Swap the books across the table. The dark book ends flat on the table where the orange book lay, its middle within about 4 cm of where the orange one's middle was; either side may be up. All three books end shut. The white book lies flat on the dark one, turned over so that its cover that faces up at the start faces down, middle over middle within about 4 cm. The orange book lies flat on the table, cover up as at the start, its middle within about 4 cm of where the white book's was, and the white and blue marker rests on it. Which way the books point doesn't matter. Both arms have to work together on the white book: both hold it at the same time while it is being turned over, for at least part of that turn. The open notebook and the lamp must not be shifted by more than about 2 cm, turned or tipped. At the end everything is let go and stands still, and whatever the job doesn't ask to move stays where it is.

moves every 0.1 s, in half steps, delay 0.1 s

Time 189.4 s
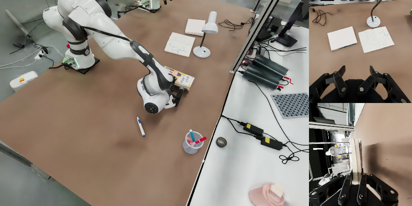C553 R546688438543534583482594471028e436593435 L544658634531593480446501416088e516544753

R504554498489498501514
R504544498481496503506
R503536496475496504513
R502534495470496507507
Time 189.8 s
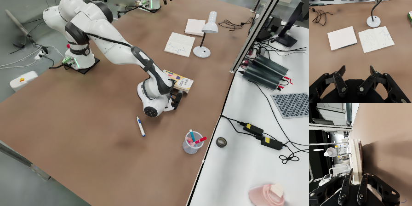C553 R546693438544534583481594472034e437597434 L544658635531593480446501416088e516544753

R496540493465496511511
R489544492463494512505
R483546493463494515508
R478546491462494518500
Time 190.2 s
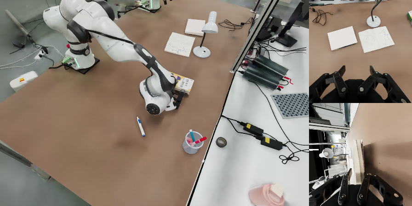C553 R549695437543541581480591465046e439596436 L544658635531593480446501416088e516544753

R475546491462496518507
R469544489461496520500
R469542487461496520506
R466540486461496520500
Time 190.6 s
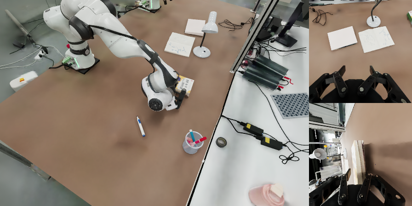C553 R549699436541551576475586456053e441594439 L544658635531593480446501416088e516544753

R464534483466496517500
R459530478469496514500
R456524471474494511500
R452520464476494510500
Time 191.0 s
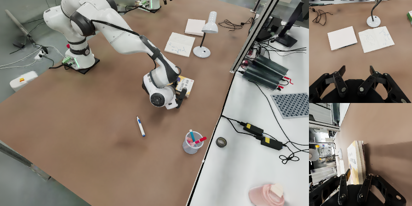C553 R549701435538559571472581449056e442591441 L544658635531593480446501416088e516544753

R451514462480494510500
R453506461482494509500
R453498461484494508500
R453492461486494507500
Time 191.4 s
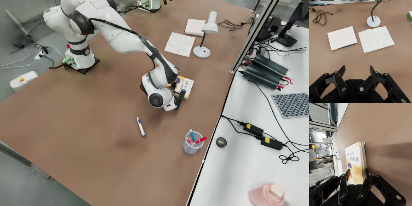C553 R546701431538561569470579446056e441590441 L544658635531593480446501416088e516544753

R445480454482496514500
R439472448481500519500
R429468442475504526500
R422468437470508534500
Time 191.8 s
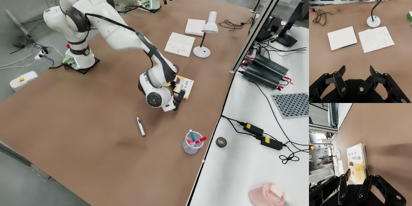C553 R543695425538563568467577446056e439587441 L544658635531593480446501416088e516544753

R413476437467512537500
R407484438467514540500
R404492437467514540500
R403500435464516539500
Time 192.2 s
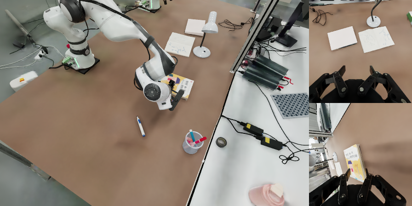C553 R536688415533573560452567444056e436579444 L544658635531593480446501416088e516544753

R405504430463518537500
R406508427462518535500
R405508425461518534500
R405508425461520534500
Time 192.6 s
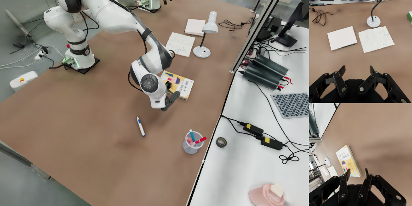C553 R527685406526583549436553444056e435573448 L544658635531593480445501416088e516544753

R405510425460520532500
R405510425462520531500
R407512424461520529496
R407512424461520529500
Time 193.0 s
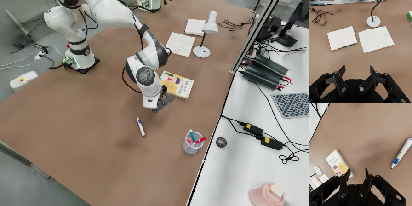C553 R517685396519591536423537448056e433569451 L544658635531593480445501416088e516544753

R407514424460520527495
R408516426459520526500
R430512446467512519500
R432514452469510518500
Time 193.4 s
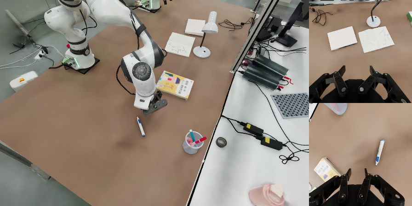C553 R507686386512597523413521456051e433566454 L544658635531593480445501416088e516544753

R439514455471508517500
R438514453470508516500
R447512462473504514500
R455514469474500511500
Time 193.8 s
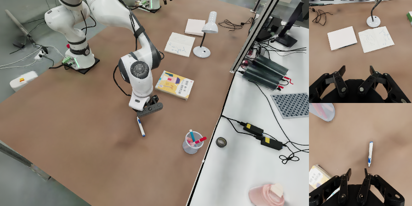C553 R501689381507599515408512462051e433566455 L544658635531593480445501416088e516544753

R459514474476498510500
R463516476478498509500
R464516478479498511500
R465516475480498510500
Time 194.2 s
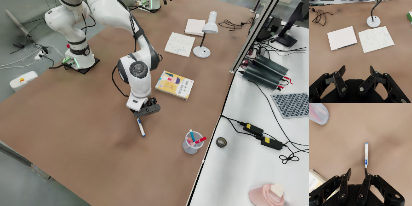C553 R499691379505599510407509465051e434566455 L544658635531593480445501416088e516544753

R467516475480496508500
R468518474480496508500
R469518475480496508500
R473514478482494509500
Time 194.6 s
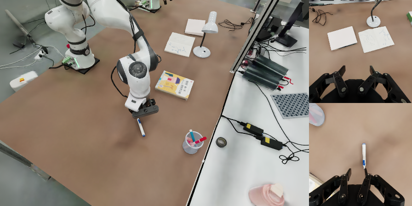C553 R497692378504600508406506468051e434566456 L544658635531593480445501416088e516544753

R476510479482492509500
R478508480483492506500
R480508479483490506500
R480508479483490506500
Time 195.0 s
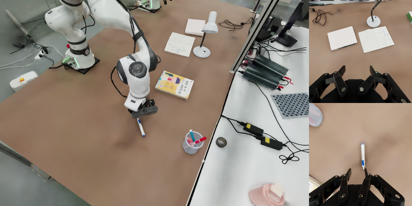C553 R496693377503600507405505468051e434566456 L544658635531593480445501416088e516544753

R483506484487492505500
R490502489490494503500
R495498494495498503500
R498494496
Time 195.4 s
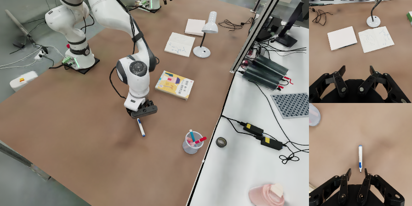C553 R494695375500600501406501465051e435566457 L544658635531593480445501416088e516544753

R499494498
R500494500
R500494500
R501494502
R501496502
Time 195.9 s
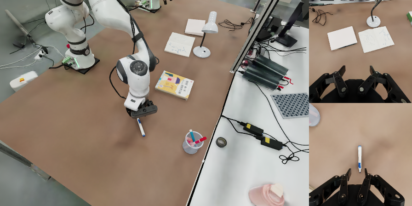C553 R494694375500600500406500465051e435565457 L544658635531593480445501416088e516544753

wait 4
R502518490502502499500
R503538476502504499500
R504554464502506499500
R507570453502508499500
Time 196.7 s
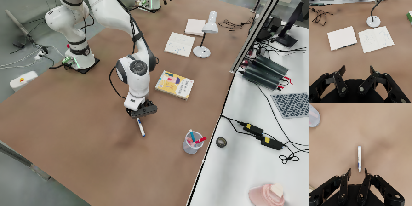C553 R493695374500600500406499466051e435566457 L544658635531593480445501416088e516544753

R515576451501508497500
R524578456500508496500
R528572467500506496500
R531566477501504493500
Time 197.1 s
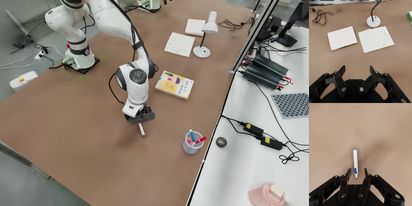C553 R491702370497600500405497468051e437571453 L544658635531593480445501416088e516544753

R530548484503504492500
R528534485503502492500
R525522487503502492500
R524516485502502490500
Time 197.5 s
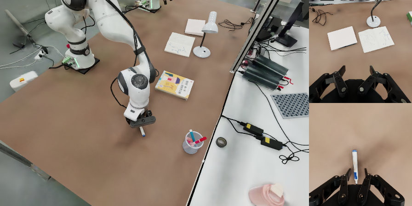C553 R492707369496600499405496468051e440575452 L544658635531593480445501416088e516544753

R523516488503502492500
R521516489503502492500
R520516490501502493463
R513514491500500496463
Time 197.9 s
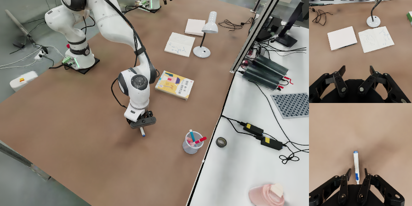C553 R494708369499600500405499470050e440575451 L544658635531593480445501416088e516544753

R506510495501498497464
R504504498502496499481
hold
hold
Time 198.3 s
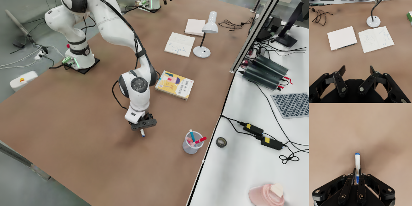C553 R495710367500600500405500470015e440577450 L544658635531593480445501416088e516544753

R497498504
R497498504
R497498504
R497498504
R497498504
R497498504
R497498504500500500485
